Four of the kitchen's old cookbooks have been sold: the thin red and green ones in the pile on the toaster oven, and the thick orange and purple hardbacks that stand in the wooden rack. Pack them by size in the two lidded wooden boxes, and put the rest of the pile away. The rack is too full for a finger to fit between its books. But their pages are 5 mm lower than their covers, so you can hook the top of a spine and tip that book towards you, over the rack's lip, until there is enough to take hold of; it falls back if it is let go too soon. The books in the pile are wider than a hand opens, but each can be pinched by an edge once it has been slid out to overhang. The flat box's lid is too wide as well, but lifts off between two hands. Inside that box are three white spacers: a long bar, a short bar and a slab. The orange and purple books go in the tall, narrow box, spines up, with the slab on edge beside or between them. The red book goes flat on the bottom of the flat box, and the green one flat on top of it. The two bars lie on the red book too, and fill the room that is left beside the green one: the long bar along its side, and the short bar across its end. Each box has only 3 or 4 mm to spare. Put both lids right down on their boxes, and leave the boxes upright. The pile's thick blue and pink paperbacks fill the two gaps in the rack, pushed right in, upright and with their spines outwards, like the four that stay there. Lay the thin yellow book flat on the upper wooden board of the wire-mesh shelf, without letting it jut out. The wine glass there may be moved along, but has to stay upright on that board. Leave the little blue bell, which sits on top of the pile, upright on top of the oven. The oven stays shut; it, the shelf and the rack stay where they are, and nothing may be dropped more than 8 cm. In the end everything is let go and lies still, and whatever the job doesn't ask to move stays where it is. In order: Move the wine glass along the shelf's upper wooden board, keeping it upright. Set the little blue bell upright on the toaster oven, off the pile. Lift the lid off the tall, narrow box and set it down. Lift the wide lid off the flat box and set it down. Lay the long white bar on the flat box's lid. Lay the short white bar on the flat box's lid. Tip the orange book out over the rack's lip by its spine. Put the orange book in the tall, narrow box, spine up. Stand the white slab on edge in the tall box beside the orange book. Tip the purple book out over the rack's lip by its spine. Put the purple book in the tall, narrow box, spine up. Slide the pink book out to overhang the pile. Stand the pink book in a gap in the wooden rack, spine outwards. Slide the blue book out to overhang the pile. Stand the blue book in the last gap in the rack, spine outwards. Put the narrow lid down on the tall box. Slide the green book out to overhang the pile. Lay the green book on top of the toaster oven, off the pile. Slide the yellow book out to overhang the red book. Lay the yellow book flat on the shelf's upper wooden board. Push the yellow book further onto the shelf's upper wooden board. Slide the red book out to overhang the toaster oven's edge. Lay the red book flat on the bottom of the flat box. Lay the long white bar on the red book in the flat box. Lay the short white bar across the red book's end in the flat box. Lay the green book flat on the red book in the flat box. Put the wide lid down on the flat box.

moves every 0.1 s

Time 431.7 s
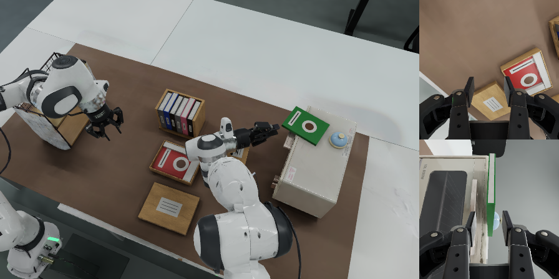C560 R557746403596502529502400503034e511675289 L403744396515598491580494560045e311662315

R500499506503499498500 L430462507502468508500
R500499505503499498500 L430462507503467509500
R501499505503499498500 L431462508503467509500
R501501504502499498500 L439466506502471509500
